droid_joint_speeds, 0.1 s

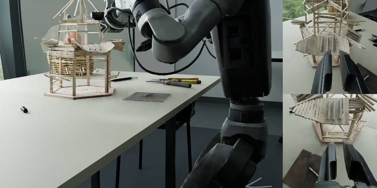R joints -21 -41 2 -43 81 64 -34, 303 -83 138, 79 41 -46, 45 -89 -3, 11. L joints -32 52 5 -31 -68 62 -6, 331 85 203, 70 -65 -31, -68 -73 0, 11. Camera -128 922 199, 38 -91 -18, -92 -39 0

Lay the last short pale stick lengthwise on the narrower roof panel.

[-0.22, -0.84, 1.00, 0.86, -1.56, -1.03, 2.89, 0.87, 0.00, 0.00, 0.00, 0.00, 0.00, 0.00, 0.00, 0.87]
